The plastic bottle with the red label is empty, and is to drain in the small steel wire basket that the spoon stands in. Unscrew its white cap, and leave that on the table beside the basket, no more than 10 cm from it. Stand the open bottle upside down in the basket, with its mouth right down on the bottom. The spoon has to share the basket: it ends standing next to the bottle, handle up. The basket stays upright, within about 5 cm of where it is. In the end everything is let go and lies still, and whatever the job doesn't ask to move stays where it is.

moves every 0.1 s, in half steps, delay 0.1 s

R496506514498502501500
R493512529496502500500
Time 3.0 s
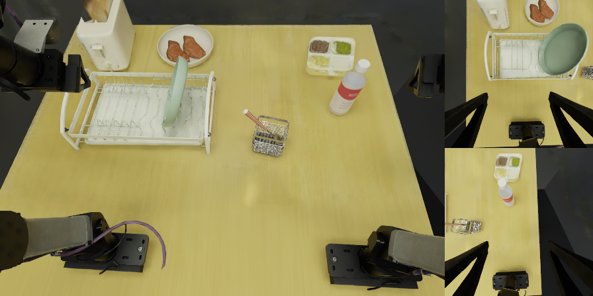C562 R598600336506588548600498490090 L420602344506589544600498490090

R488522554494506501494
R483526575492510502494
R489514565498510501500
R491512568500514500494
R490512571500514500494
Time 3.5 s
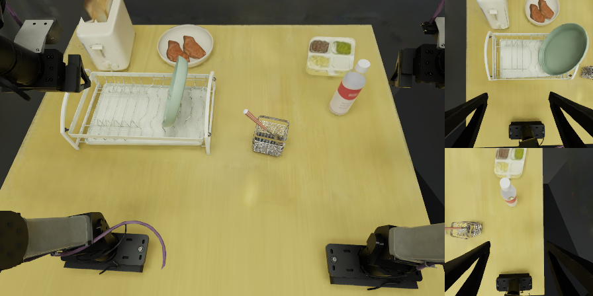C562 R595607345505591541599500490083 L420602344506589544600498490090

R486516584497514499500
R491512564497512499500
R490516562497514499500
R489512560497514499500
R485514569496512500500
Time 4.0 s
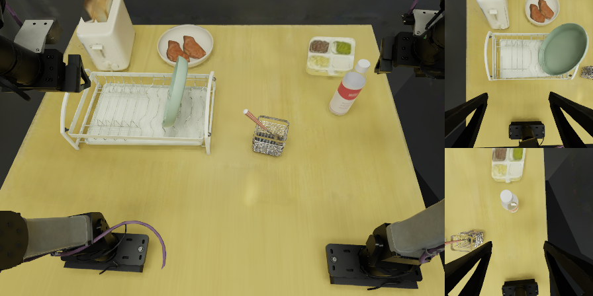C562 R593612358506593536599499485079 L420602344506589544600498490090

R488518554494510501500
R490520541494510501500
R491514530494510501500
R491508530496508500500
R491510525493508499500
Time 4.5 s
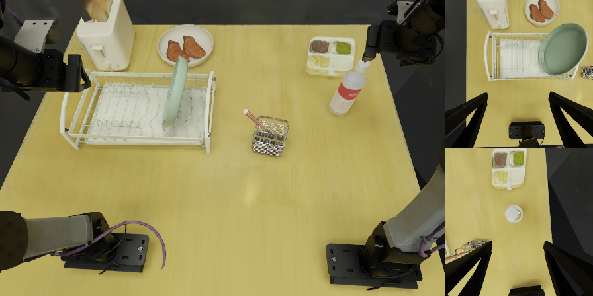C562 R591615369507594534598500480079 L420602344506589544600498490090

R493512517493506499500
R494510510493506499500
R495510507493506499500
R494508510495506498500
R493508513495504498500
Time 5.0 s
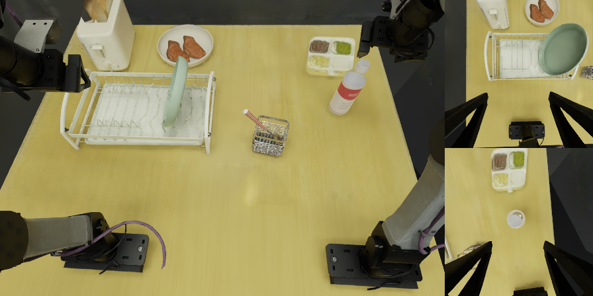C562 R590617373507594532598500478079 L420602344506589544600498490090

R494510510493504499500
R497508506493504499500
R497508499495504498500
R497506495
R497504495
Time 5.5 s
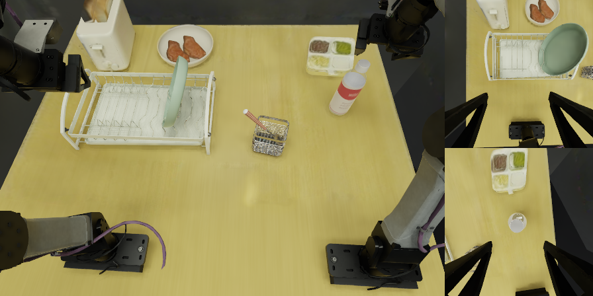C562 R589618376507595531597500477079 L420602344506589544600498490090

R497504495
R497504495
R498504496
hold
hold
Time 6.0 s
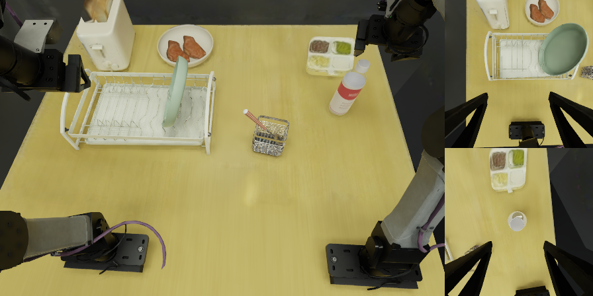C562 R589618375508595530597499476079 L420602344506589544600498490090

hold
hold
hold
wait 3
R506512515
R513526529
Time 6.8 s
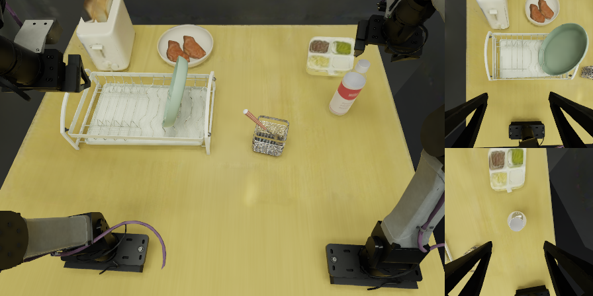C562 R589618375509595529597499476079 L420602344506589544600498490090

R516540534
R516542534
R516536530
R515532524
R513526516
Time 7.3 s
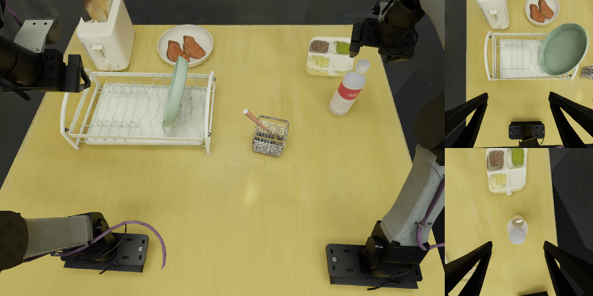C562 R590624380509595529597498475079 L420602344506589544600498490090

R511526512
R509526509
R508530507
R508530507
R509528509
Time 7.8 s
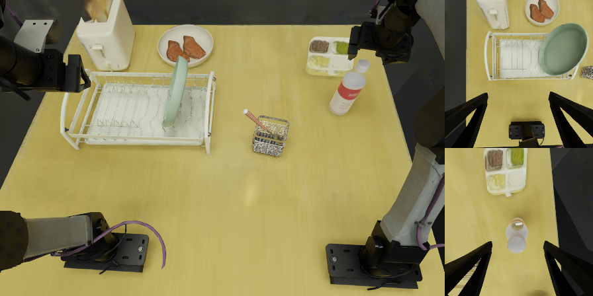C562 R590628382509595529597498475079 L420602344506589544600498490090

R510526510
R509522509
R507518505
R508516502
R507514501
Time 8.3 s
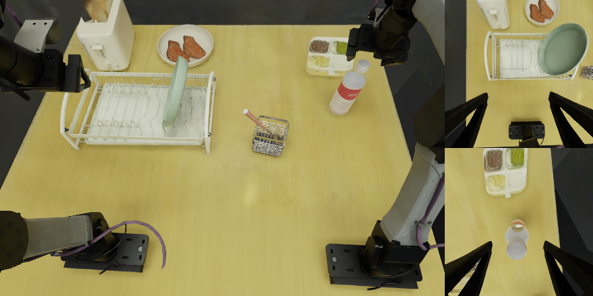C562 R591629383509595530597499475079 L420602344506589544600498490090

R507514501498496501460
R507514501498496501460
R506512499498498501460
R502508499499498503460
R498504501499498503469
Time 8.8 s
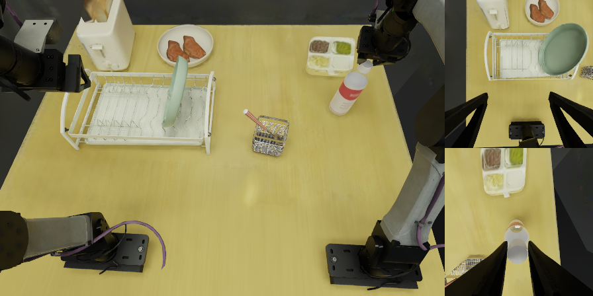C562 R592631383509595530597498476031 L420602344506589544600498490090

R497504499498498501470
R499504498498500501470
R499504498
R499504498
R499504498
R499504498
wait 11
R499480498 L510498510502500495500
R500456500 L521496518502500487500
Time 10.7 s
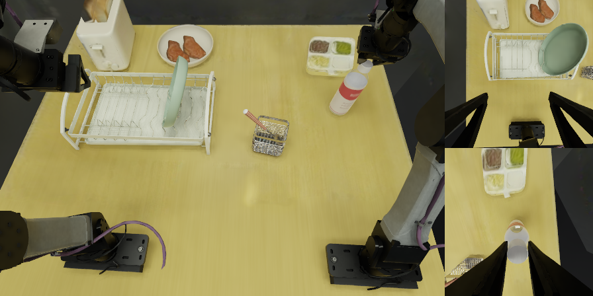C562 R592631383509595530597498477031 L420602344506589544600498490090

R490422494505502504490 L536492533503500480500
R480388484511504508490 L549486544504498473500
R454382465529508516490 L567476557507498462500
R430392454543514525490 L579472567508496455500
R408408442553516531490 L591468569505496450500
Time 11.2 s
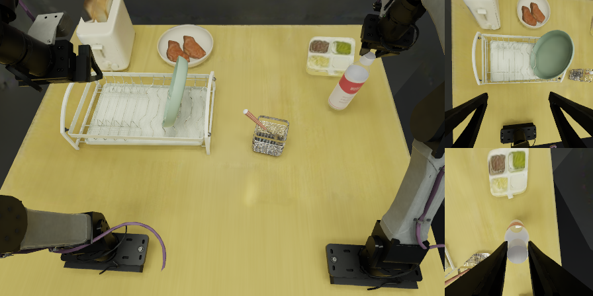C562 R589624381505596529596503474031 L427603350517589543599486490090

R396392462569518536490 L598468570503496446500
R395384486582522538490 L605466564499496444500
R400386495582524540490 L606466559497496443500
R402388495583526542490 L608464554492498443500
R402386495583526544490 L610464550490500442500
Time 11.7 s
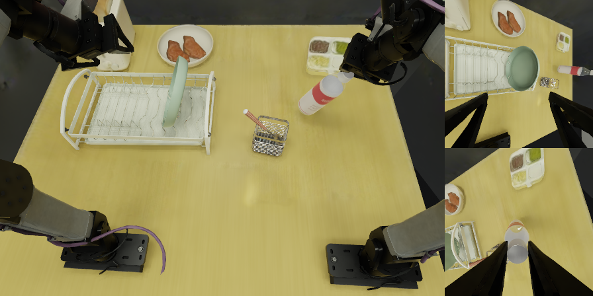C562 R570620366491586550590528468031 L445600361541581541591458492090

R406382494584528546490 L612464544485502442500
R411374491585530545490 L616464540482502441500
R416370491586532547490 L617464533479504443500
R421368488585534550490 L617464528474506443500
R426364485585536552490 L618462521471508445500
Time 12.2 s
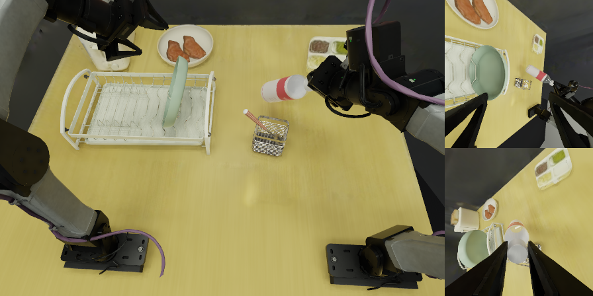C562 R549615356480563575579556474031 L465597369565569531573432498090

R432360482584538555490 L618464517468510444500
R436356478583540558490 L619466507465512446500
R443354474583542562490 L616464501461514448500
R461358478576540562490 L599466499465514455500
R477368483567538557490 L584468496469514462500
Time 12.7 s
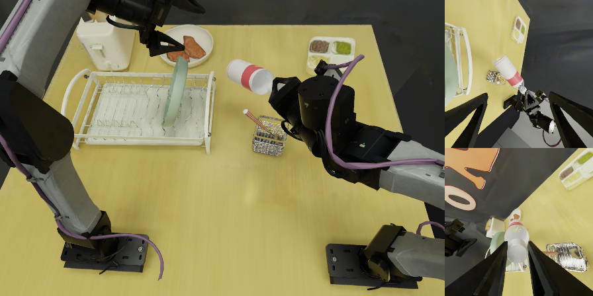C562 R528609348478530593565576491031 L487594372584553513552415511090

R495380487555534552490 L564472493475512470500
R500386484548528547490 L553474492478510476500
R513398486537522539490 L536476495485508481500
R521412489529518532490 L521480498492506486500
R525424491520514525490 L513484500496504488500
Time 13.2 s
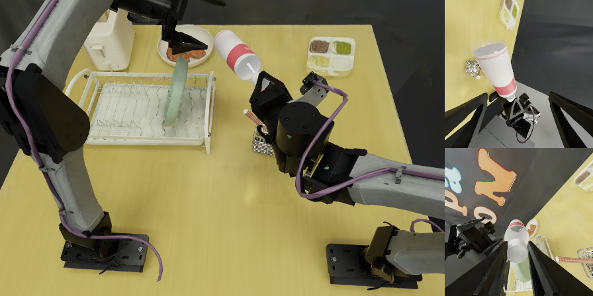C562 R522601346486506599550586502031 L497592371590543502541411521090

R522436490518510520490 L511488499498504492500
R518444491514508518490 L509490500498504492500
R515446490513506516490 L509490500499504494500
R513452491512504514490 L507492501499504494500
R511458492510502510490 L507494501
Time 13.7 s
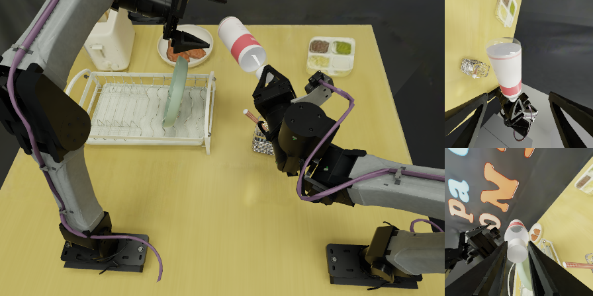C562 R524597346491500600546589504031 L498591371592540501539410522090

R509468495506502508490 L504498500
R504484498
R497496499
R496500500
R496500500
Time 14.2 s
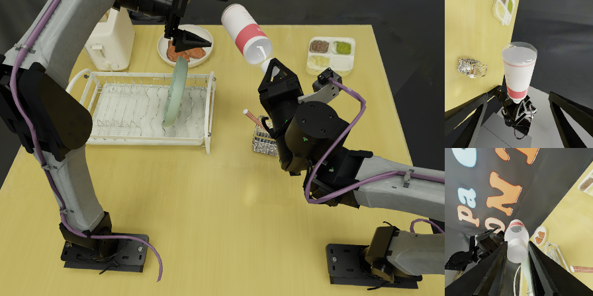C562 R526592345492496600542591507031 L498590371592538500537410522090

R496498502
R496498502
hold
R496504502
R498506501
R498506501
R498506501
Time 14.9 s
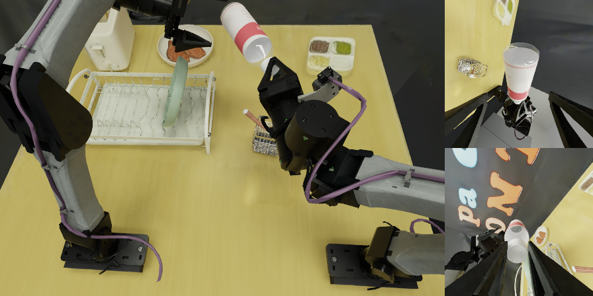C562 R525591345492496600542591507031 L498590371592538500537410522090

R498504501
hold
hold
L510508510504498503500
L521516523507496505500
L537526535510496506500
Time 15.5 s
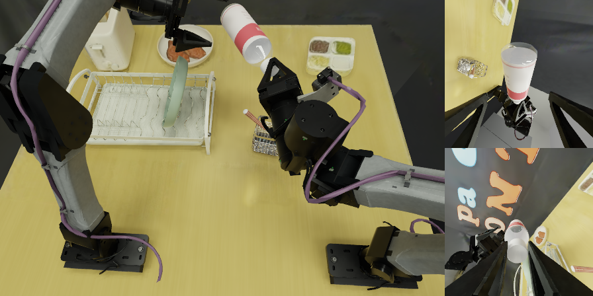C562 R525592345492496600542590507031 L499590371592538500537410521090

L541532539510496506500
L531526533509494504500
L525520530507494505500
L522512524506494503500
L524516524504496503500
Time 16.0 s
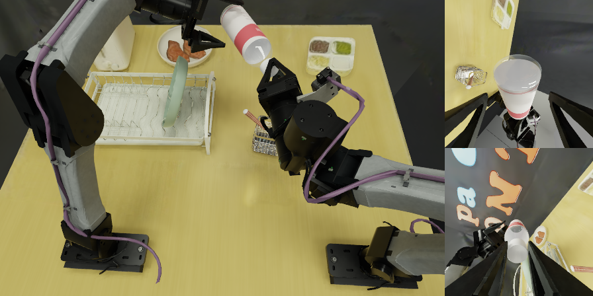C562 R525592345492496600542590506031 L507595376592540501539410518090

L522518520
L517514518
L513510516504496503500
L513506516505496502500
L513508516505496502500
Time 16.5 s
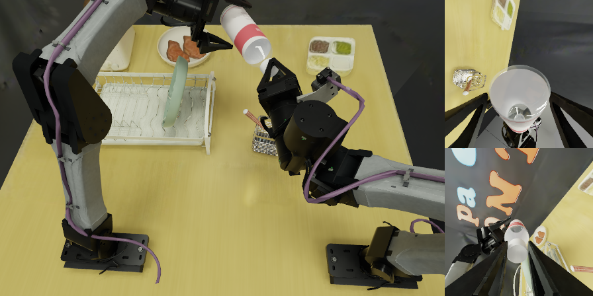C562 R525592345492496600542590506031 L511598378591541501540410518090

L513508516504496503500
L508508514
L504506512
L500504509
L500502509
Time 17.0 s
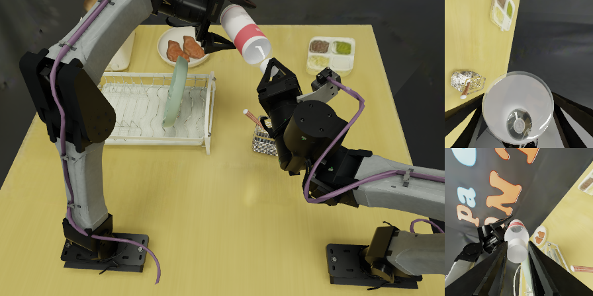C562 R525592345492496600542590507031 L513599379591541502540410518090

L499502507503496501460
L499502507503496501460
L498502505503498501475
L498504505503498501488
L498504505503498501489
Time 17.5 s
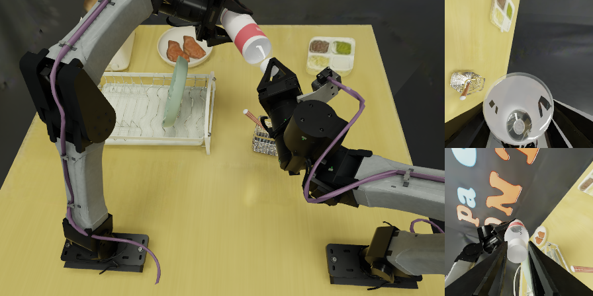C562 R525592345493496600542590506031 L513599379591541502540410518057

L497504504503498501490
L497502504
L497500504
L496496502
L496496502
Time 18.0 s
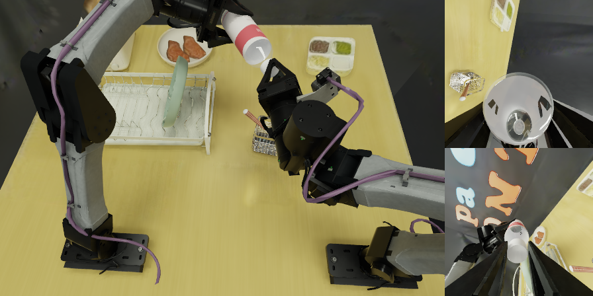C562 R525593345493497600543590506031 L513599379592540502539410518056

L496496502
R500496500 L496496502
L496496502
L496496502
L498496501
L498496501
L498496501
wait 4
R499498498501498502518
R499498498501498502518
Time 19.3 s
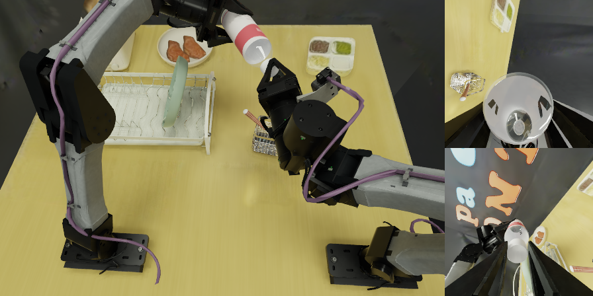C562 R525592345493497600543590506031 L513599379591541503540410518056

R499498498501498502516
R504502500 L502496495
R504502500 L503494494
R504502500 L503494494
R501504502502502499500 L502496495
R496506505504502500500 L500496496
R494508506 L500496496
R490510510504502500500 L502496495
